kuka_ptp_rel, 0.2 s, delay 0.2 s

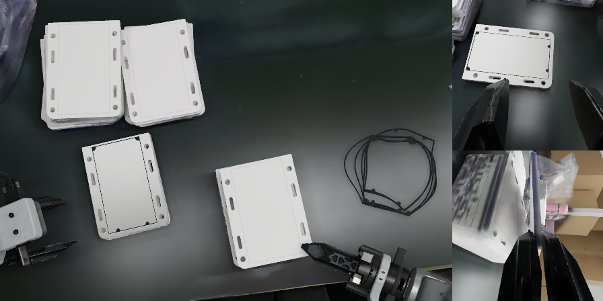R joints -5 -79 63 -14 -60 -9 -51, 141 -107 90, 43 89 -17, 9 15 99, 5. L joints 45 126 -15 4 -76 -50 -46, 194 219 116, 19 -71 -68, -96 -28 3, 50. Camera 159 5 869, 16 -1 -99, -6 -100 0

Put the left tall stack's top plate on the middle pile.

R: PTP_REL {A1 -0.08, A2 1.39, A3 0.33, A4 1.43, A5 -0.67, A6 -0.03, A7 -0.32}
R: GRIP(0.0)
L: PTP_REL {A1 -1.46, A2 -1.16, A3 0.65, A4 -0.20, A5 0.95, A6 1.78, A7 -0.53}
L: GRIP(50.2)
